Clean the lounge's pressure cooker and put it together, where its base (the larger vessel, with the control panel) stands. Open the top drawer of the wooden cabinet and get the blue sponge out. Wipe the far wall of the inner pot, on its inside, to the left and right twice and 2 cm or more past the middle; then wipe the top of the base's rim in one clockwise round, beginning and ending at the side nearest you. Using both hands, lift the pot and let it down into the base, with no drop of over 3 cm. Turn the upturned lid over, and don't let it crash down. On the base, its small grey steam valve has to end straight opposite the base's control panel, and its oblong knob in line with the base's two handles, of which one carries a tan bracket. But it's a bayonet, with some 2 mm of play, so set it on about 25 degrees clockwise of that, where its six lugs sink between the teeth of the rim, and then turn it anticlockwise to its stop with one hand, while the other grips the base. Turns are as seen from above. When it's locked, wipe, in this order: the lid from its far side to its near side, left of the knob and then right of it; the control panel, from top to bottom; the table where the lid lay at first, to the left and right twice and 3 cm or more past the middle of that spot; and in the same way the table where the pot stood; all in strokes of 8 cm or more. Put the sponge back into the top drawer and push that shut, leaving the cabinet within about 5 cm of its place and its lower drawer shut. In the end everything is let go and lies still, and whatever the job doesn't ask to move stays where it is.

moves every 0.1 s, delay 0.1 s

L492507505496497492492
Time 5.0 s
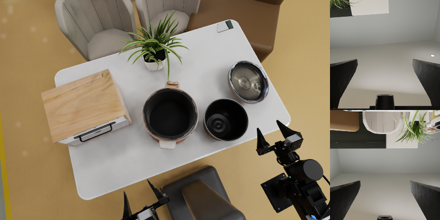C572 R606679291466506594406500466084 L480673239459497591409494459084

L484513510493495483492
L477513513493492478488
L475510514495491477491
L474513517497490475486
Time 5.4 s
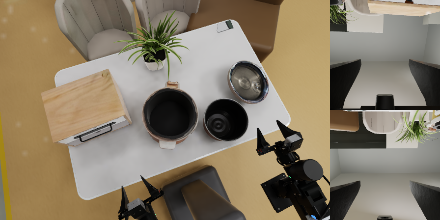C572 R606679291466506594406500466084 L474680243454518587412507453071

L473515519497489474489
L470517522498488473484
L467518524500487473488
L464522527502486472482
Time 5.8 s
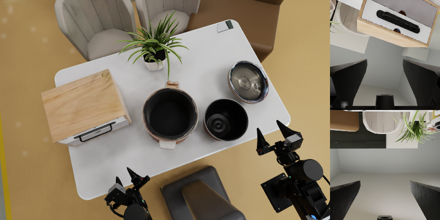C572 R606679291466506594406500466084 L464689251453543577428532439052

L461524530503485471487
L458528533504483470492
L456531535505482469500
L455535535507481469500
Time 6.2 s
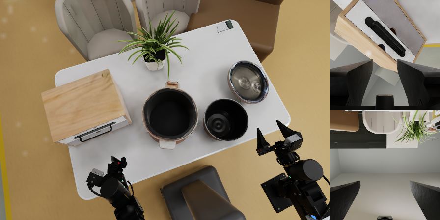C572 R606679291466506594406500466084 L449700263459560568459555427036

L455537535508481470500
L459540537509481469500
L462542538509481469500
L473541534507485475500
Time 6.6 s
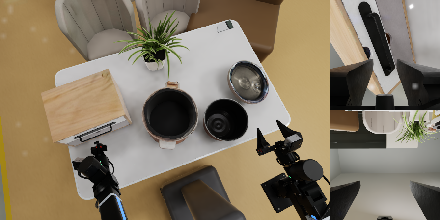C572 R606679291466506594406500466084 L432714279469569565502569428035

L481538529505489481500
L488532525503494490500
L491529521500497496500
L495518512500499499464
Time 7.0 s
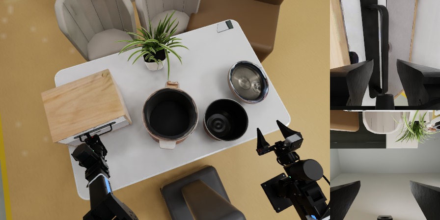C572 R606679291466506594406500466084 L425728291476571566525570433035

L496508503499499501464
L496503500499499501479
L496504499499499501489
L496504498499499501489
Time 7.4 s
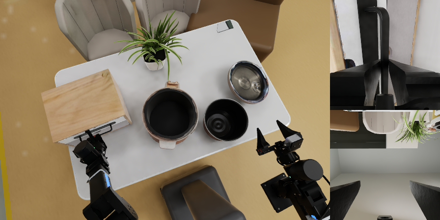C572 R606679291466506594406500466084 L425730293477572566526570433012

L497504499499499501489
L497504499
L497503499
L497503499
L497503499
L497504499
L497503499
L497503499
L497503499
L497503499
L497503499
L497503499
L497503499
L497503499
L502504486
L507504472
L515506455
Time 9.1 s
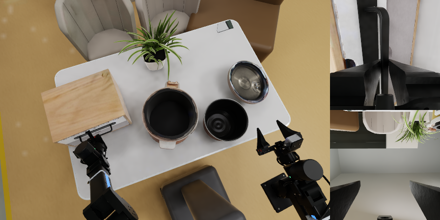C572 R606679291466506594406500466084 L426730291476571567525571434012

L518506448
L519505445
L519505445
L520505444
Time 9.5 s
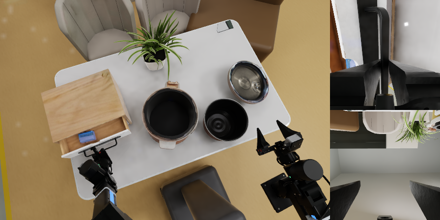C572 R606679291466506594406500466084 L433731273476571567525571434012

L520505445
L517504451
L514503458
L507502475
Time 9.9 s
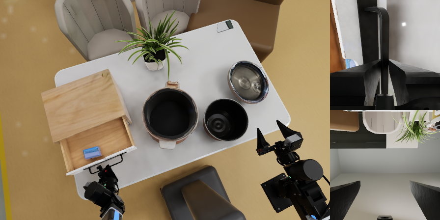C572 R606679291466506594406500466084 L440731254477571567525571434012

L501502489
L499501494
L499501495
L498501495
L499501495
L499501495
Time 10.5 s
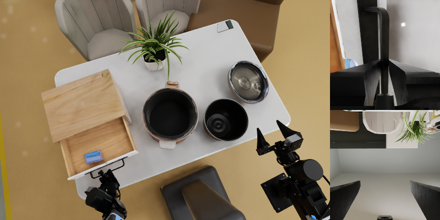C572 R606679291466506594406500466084 L441732251477571567525571434012

L498501496
L498501497
L498501497
L498501497
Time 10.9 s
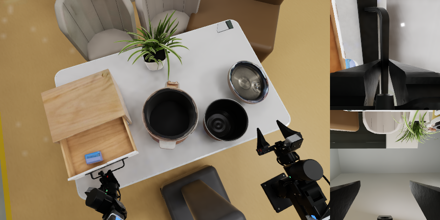C572 R606679291466506594406500466084 L442732250477571567526570434012

L497501498
L497501498
L498501498
L498501498
L498501498
L498501498
L498501498
L498501498499498501524
L498501499499499501524
L502500502501501499518
L513496513506507496500
L512496512506506496500
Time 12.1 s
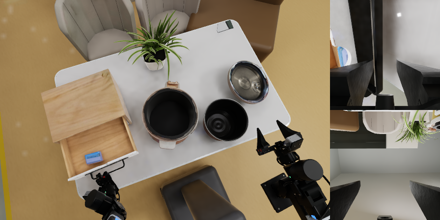C572 R606679291466506594406500466084 L438733247470573561527568432035

L509497509504504497500
L505498505503502499500
L506488494501503500500
L508478483499503501500
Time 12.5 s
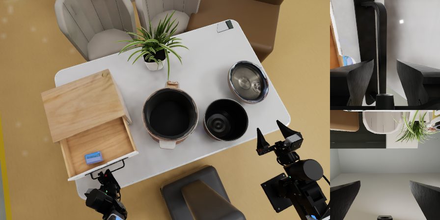C572 R606679291466506594406500466084 L441732249475572565526570433035

L506478484491515509505
L506485490484527515505
L504489497480534518506
L502490501480536518500
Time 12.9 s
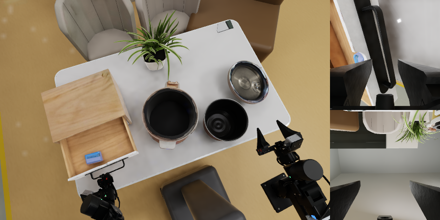C572 R606679291466506594406500466084 L442724245479576562502563423040

L499490505480537518506
L498490507480537518505
L497491508480537517506
L498493508481538516500
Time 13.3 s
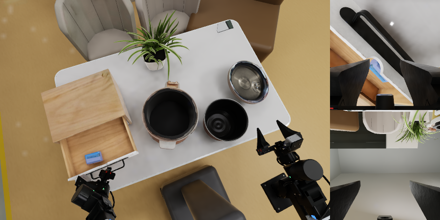C572 R606679291466506594406500466084 L440719248485585551452539421047

L497493509481539515506
L496493510481539514505
L496493510482539512505
L496495509482540511500
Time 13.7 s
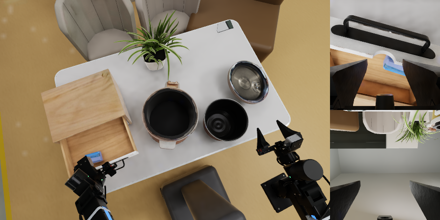C572 R606679291466506594406500466084 L437715253488592537414509449054

L497496509482540510500
L497497509482541509500
L496498510482541508500
L496499509482541507500
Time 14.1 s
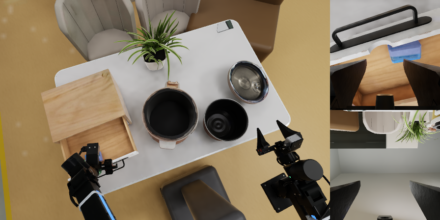C572 R606679291466506594406500466084 L434713259489597522401489498056

L497501509482541506500
L497502509482541505500
L497504509481541503500
L497505509481541502500
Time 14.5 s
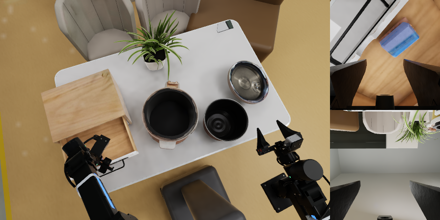C572 R606679291466506594406500466084 L431713264486599507415484551056

L497508507480541502500
L498509507480541501500
L498511505480538500500
L499512503481535499500
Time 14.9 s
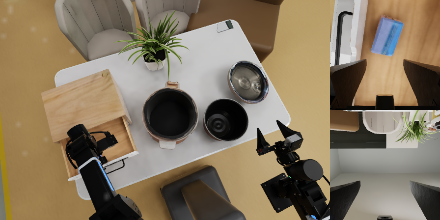C572 R606679291466506594406500466084 L429716269480598493452497588056

L501508499488521499500
L503504497494509498500
L503501497498502498500
L503501497
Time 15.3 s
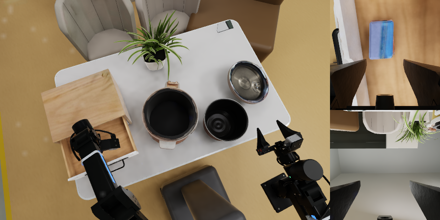C572 R606679291466506594406500466084 L428718270476596486475507596056

L504502497
L504502496
L503502497
L502501498
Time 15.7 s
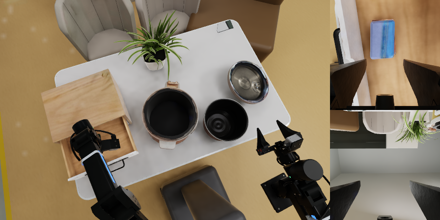C572 R606679291466506594406500466084 L428718270477596485475509596056

hold
hold
hold
L498509499
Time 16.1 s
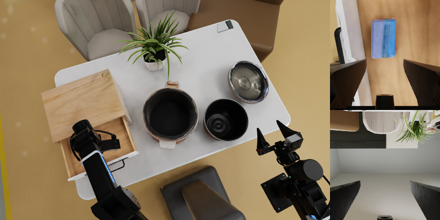C572 R606679291466506594406500466084 L429718269478596485475509596056

L495519497
L493526497
L492527498
L492525499
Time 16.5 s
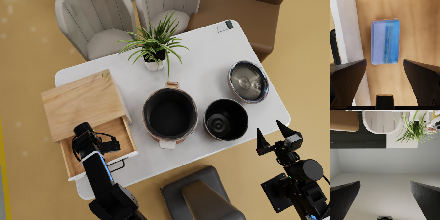C572 R606679291466506594406500466084 L427725268479596484475510596056

L492524499
L494515500500501501460
L497506501500501501460
L499500502501500501460
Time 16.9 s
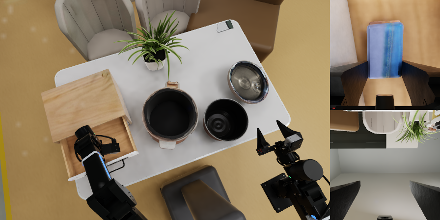C572 R606679291466506594406500466084 L425733267478596484475510596039

L499499502501500501465
L499499501500500501465
L499499501500500501465
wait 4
L500484501
L500469501
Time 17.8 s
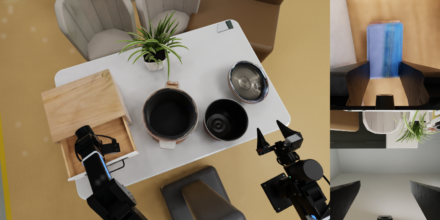C572 R606679291466506594406500466084 L425733267478596484475510596036

R486501500495494497500 L502458500503492500490
R473502499491488494500 L503457499505484501490
R461498498490483492500 L511469501509471501490
R454496498491481491500 L517479504512462501490
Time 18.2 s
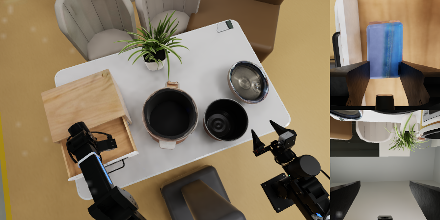C572 R599681291457518588410500456084 L425718268477596487463504593036

R447498498493480492493 L524485510514458500490
R444499498495480493493 L528487514514457499490
R440499499497481494493 L531488516514456498490
R437498499499481496500 L532488516513456497490
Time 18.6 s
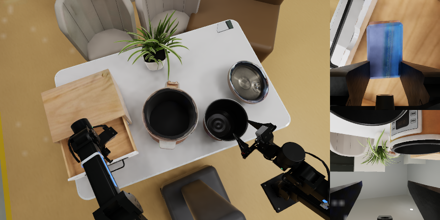C572 R578684290439536570425503434077 L434712272482598492423491563036

R435499499502482497495 L533487516513455496490
R434500498503483498500 L534487516513455496490
R434501498504485499500 L534487517512455496490
R434502498505486500500 L533487518512455495490
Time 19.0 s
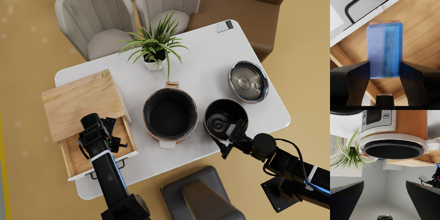C572 R553687290426541554443506418072 L446708278488599499401489512036

R434503498506487502500 L532487517511455494490
R434503498506488503500 L531486517511455494490
R434504497507488504500 L532486518511455494490
R434505496507489504500 L532486519511455494490
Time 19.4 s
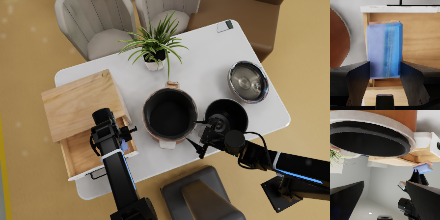C572 R528690289418538543458511410072 L459703284494600506410497457036

R435506496508489505500 L531486520511455493490
R436506496508490507500 L530486520511455493490
R447506496507492506500 L528486519510457493490
R457505496506494505500 L526486518510460493490
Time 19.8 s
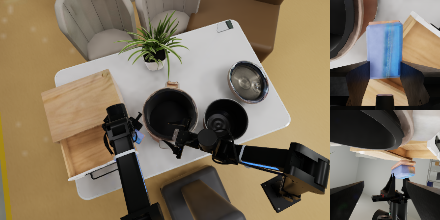C572 R504694289411530534469517406072 L473699290497599515446511417036

R476501498504496504500 L514491511506474495490
R491501499 L503495505503488498490
R497500500 L496498502502496501490
R498501501 L496498501
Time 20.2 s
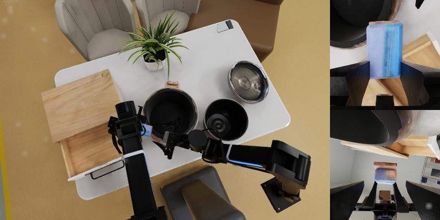C572 R496694288408525532473520406072 L479696293498598520472518406036

R499502501 L496498501
R499502501 L496497501
R499502500 L496498501
L497499500
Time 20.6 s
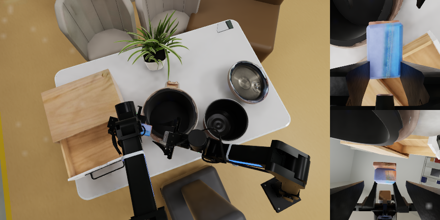C572 R495694288408525531473520406072 L478696293498598521472519406036

hold
hold
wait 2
R492499501
R483499503
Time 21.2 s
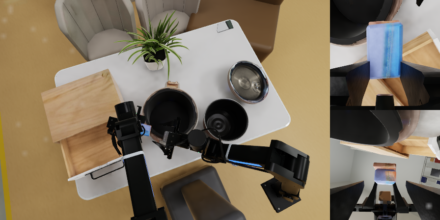C572 R495694289408524531473520406072 L478696293497598521472519406036

R479503503
R480508504
R481509505
R482508506
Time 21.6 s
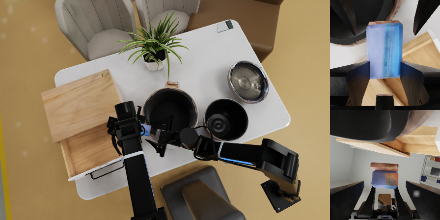C572 R487695291408523531474520406072 L478696293497598521472519406036

R489506503499501498460
R497505500499501498460
R500503499499501498460
R500503500499501499461
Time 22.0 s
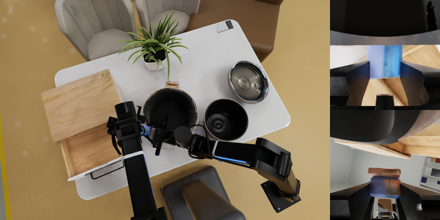C572 R483696292408524531473520406037 L478696293497598521472519406036

R501503500499501499465
R501503500499500499465
R500503499500500499465
R501503500
R501502500
R500502499
R500502499
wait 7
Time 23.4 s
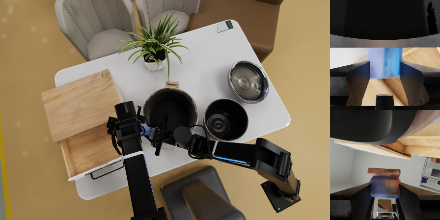C572 R483696292408525531473520406035 L477696293497598521472519406036

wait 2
L501500501500500499528
L501500501500500499528
L501500501500500499523
R499495501 L501502499499500500506
R499494501 L500502499
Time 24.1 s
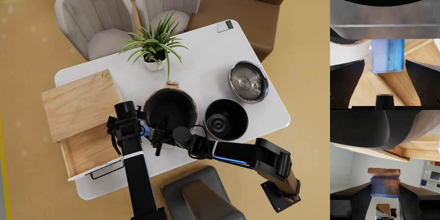C572 R483698292409527531474521406035 L478695294497598521472520406063

R499495501
R500497501
R500498500
hold
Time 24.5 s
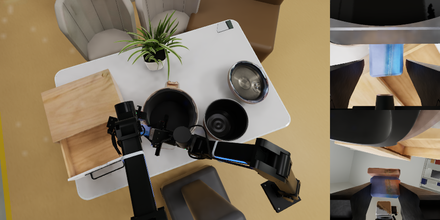C572 R483697292409526531473521406035 L478696293497598521472519406063

L500486497
L501471493
R515499505498502499490 L504467491504513503500
R530499510496503498490 L506469489507526505500
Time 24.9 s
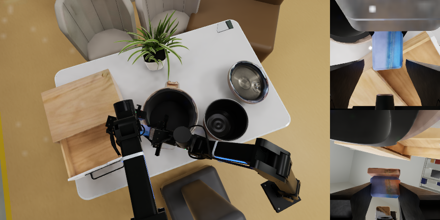C572 R484697292409526531474520406035 L478690292497598521470519407063

R549496517494506498490 L511482492510537505500
R560496519493507498490 L516494495512542505500
R564496520493508499490 L522502496514544505500
R564495519493508500490 L526503497516544505500
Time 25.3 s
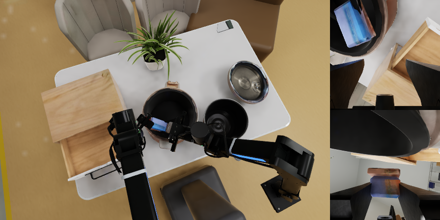C572 R504698297413533536467514407035 L483685287504595531433526430063

R565495518493509501490 L530505496517544505500
R565496518494510501490 L534506495517545505500
R565499518494511501490 L537507493517545506500
R565501518495512501490 L538506492518544507500
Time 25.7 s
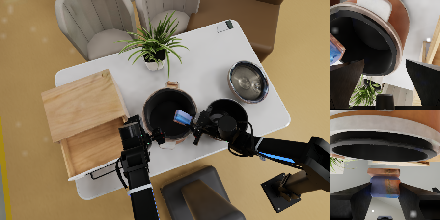C572 R531697304418537544454505411035 L494690283520589541407530480063

R564506517494512499490 L539507491519544508500
R563511516494513497490 L539507491520544508500
R562521513492513493490 L539507491521543508500
R561528512490513491490 L538508491522542508500
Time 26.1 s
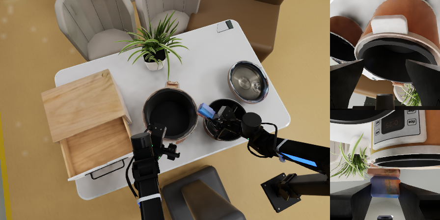C572 R557701310428542555439499421035 L508696277535583543409520536063

R559534511490512489490 L537509492523541508495
R557537510490511488490 L537510492524541508495
R546532507491509489490 L536511494526540508493
R537527504492507491490 L535513495527539507495
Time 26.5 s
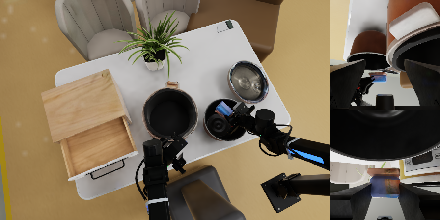C572 R580713314445558560425498433035 L520702272548577541438497578058

R520514502496504494490 L534515498529538508493
R507505500499501497490 L534517500529538508495
L533518505530537509494
L533519508531535509500
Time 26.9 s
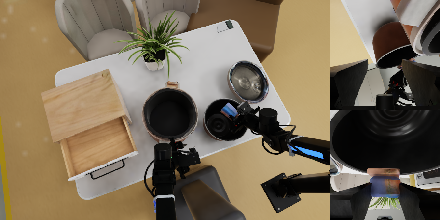C572 R587719314451565559422498437035 L532711270559570539481464592050

L534520514531534510493
L535520518531534512495
L537515529528532517492
L539512538526530521494
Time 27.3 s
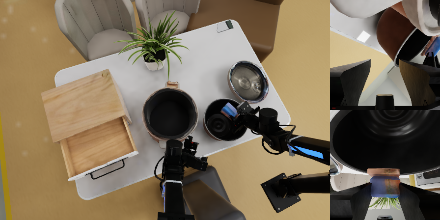C572 R587719315452565559422499437035 L545721276565566537525435572042

L532506537517523521494
L525504528509516519500
L512502513503508511500
L504503500499504504500
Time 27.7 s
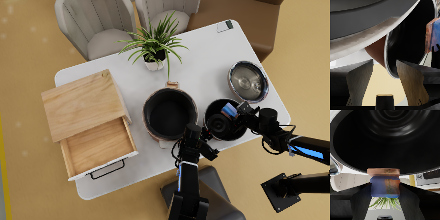C572 R587719314452565559422499437035 L557723290558573536558432545035

L500503496
L501501497
L501500498
L501500498
